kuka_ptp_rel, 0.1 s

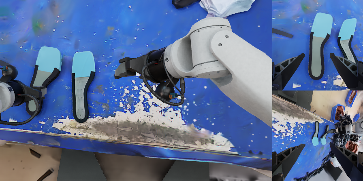R joints -44 -47 32 -110 -36 -44 56, 369 23 246, 6 62 -79, -21 78 59, 82. L joints 105 -40 -84 -99 -64 49 12, 378 342 57, 43 -11 -90, -3 -99 10, 82. Camera 110 -10 927, 31 2 -95, 6 -100 0

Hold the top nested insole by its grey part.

L: PTP_REL {A1 0.05, A2 0.03, A3 -0.01, A4 -0.01, A5 0.00, A6 -0.05, A7 -0.01}
